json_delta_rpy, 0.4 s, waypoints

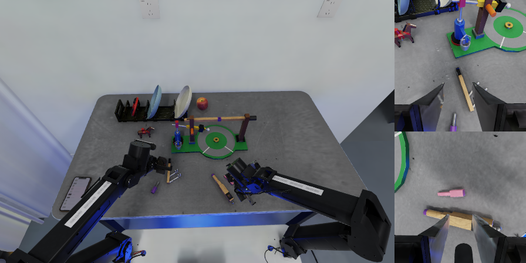R 226 -123 67, 37 12 -92, -79 -48 -38, 30. L 299 186 165, 67 -22 -71, -31 -95 1, 37. Camera -106 49 832, 63 -3 -78, -4 -100 1

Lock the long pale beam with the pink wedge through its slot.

{"right": {"position": {"x": 3.0, "y": -9.7, "z": 7.0}, "rotation": {"roll": 6.8, "pitch": 8.9, "yaw": -25.1}}, "left": {"position": {"x": 0.2, "y": -0.2, "z": 0.1}, "grip": 0.42}}
